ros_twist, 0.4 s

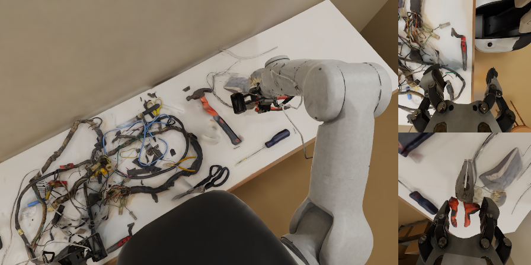R 401 -446 79, 11 1 -99, 94 -33 10, 72. L 236 287 105, -2 -42 -91, -100 4 0, 99. Camera 170 -41 1006, 26 -16 -95, -53 -85 0

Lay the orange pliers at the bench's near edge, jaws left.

right_twist: {linear: {x: -0.129, y: -0.172, z: -0.005}, angular: {x: -0.01, y: 0.08, z: 0.40}}
right_gripper: {position: 0.032}
left_twist: {linear: {x: 0.000, y: 0.000, z: 0.000}, angular: {x: 0.00, y: 0.00, z: 0.00}}
left_gripper: {position: 0.100}
